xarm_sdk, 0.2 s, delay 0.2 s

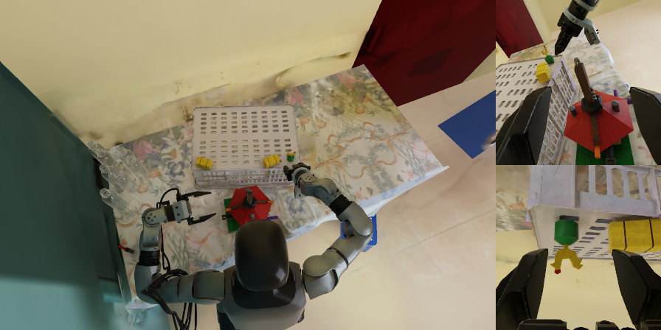R 395 -144 217, 72 12 -68, -14 99 3, 48. L 236 143 308, 23 -96 -16, -94 -17 -29, 60. Camera -43 47 1163, 43 -3 -90, -6 -100 0
right.set_servo_cartesian([394.9, -144.5, 217.2, 177.8, 47.1, -173.8])
right.set_gripper_position(500)
left.set_servo_cartesian([236.0, 143.2, 308.3, -119.1, -70.3, -138.9])
left.set_gripper_position(627)

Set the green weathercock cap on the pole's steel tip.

right.set_servo_cartesian([410.6, -153.6, 213.2, 178.0, 45.7, -175.5])
right.set_gripper_position(491)
left.set_servo_cartesian([236.0, 143.1, 308.1, -119.1, -70.4, -138.9])
left.set_gripper_position(629)
